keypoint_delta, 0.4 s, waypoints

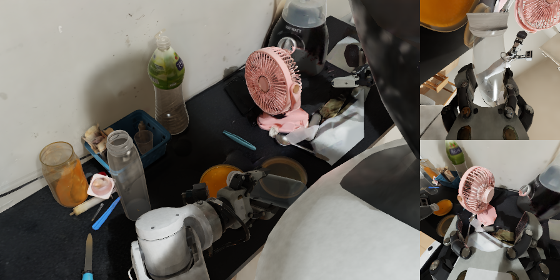R 293 534 696, -87 28 41, 44 4 90, 120. L 114 624 424, 76 22 61, -19 -82 54, 59. Camera 717, 0 75 66, 100 0 0

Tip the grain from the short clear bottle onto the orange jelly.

L487493511509529477501457514
